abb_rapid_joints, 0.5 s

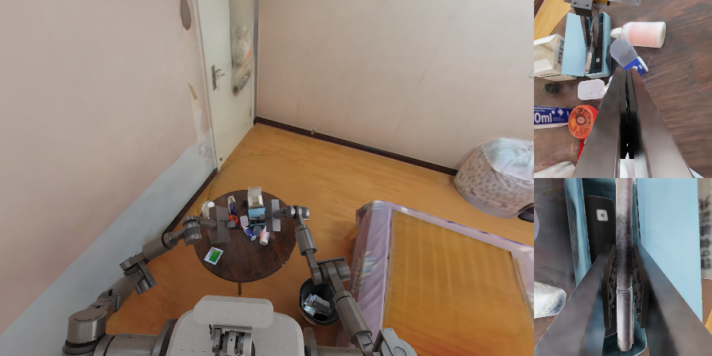R joints 160 -101 -99 -21 26 63 -94, 744 -26 620, 40 43 -81, 87 11 49, 10. L joints -131 -80 147 -107 -31 77 17, 590 92 747, 41 -52 -75, -91 -18 -37, 0. Camera -114 -56 1858, 69 1 -72, 5 -100 3
T_ROB_R: MoveAbsJ [160.4,-100.7,-98.8,-21.4,26.2,62.5,-94.2], vmax, fine, tool0;
T_ROB_R: g_MoveTo 10.0;
T_ROB_L: MoveAbsJ [-130.6,-79.6,146.8,-107.4,-31.4,77.0,17.1], vmax, fine, tool0;
T_ROB_L: g_MoveTo 0.0;

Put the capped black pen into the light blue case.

T_ROB_R: MoveAbsJ [161.3,-100.6,-98.7,-18.8,27.1,61.2,-95.9], vmax, fine, tool0;
T_ROB_R: g_MoveTo 7.0;
